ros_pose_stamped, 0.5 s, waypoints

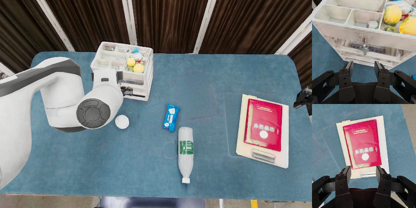R 506 -486 264, 1 4 -100, -34 -94 -4, 48. L 549 174 201, 58 9 -81, 14 -99 -1, 42. Camera 237 -5 864, 37 3 -93, 9 -100 0
right_pose: {position: {x: 0.5059, y: -0.4863, z: 0.2641}, orientation: {x: -0.985, y: 0.171, z: -0.001, w: 0.020}}
right_gripper: {position: 0.0477}
left_pose: {position: {x: 0.5487, y: 0.1742, z: 0.2011}, orientation: {x: -0.950, y: -0.066, z: -0.306, w: 0.025}}
left_gripper: {position: 0.0421}

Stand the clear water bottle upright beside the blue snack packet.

right_pose: {position: {x: 0.4863, y: -0.4404, z: 0.3100}, orientation: {x: -0.936, y: 0.350, z: 0.000, w: 0.042}}
right_gripper: {position: 0.0848}
left_pose: {position: {x: 0.5009, y: 0.1694, z: 0.2040}, orientation: {x: -0.967, y: -0.070, z: -0.242, w: 0.022}}
